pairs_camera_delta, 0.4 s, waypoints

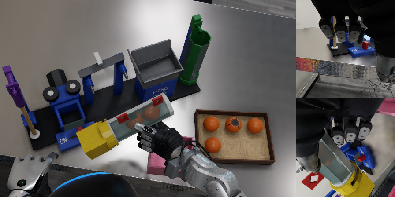R -28 56 792, -75 -55 -35, 25 26 -93, 46, tips 8 -73 140, 8 -138 138, 15 -88 86, 26 -93 78, 38 -100 70. L -207 171 798, 31 33 89, -8 -93 37, 70, tips -4 61 132, -4 155 130, 11 95 81, 26 99 78, 41 103 69. Camera 865, 9 -46 -89

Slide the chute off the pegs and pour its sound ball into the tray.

R: position x=+55 y=+16 z=-11 rotation rx=-3.2 ry=-1.8 rz=-2.5 grip=-46 thumb thumb_x=+0 thumb_y=+0 thumb_z=+0 | L: grip=-1 thumb thumb_x=+0 thumb_y=+0 thumb_z=+0 index index_x=+0 index_y=+0 index_z=+0
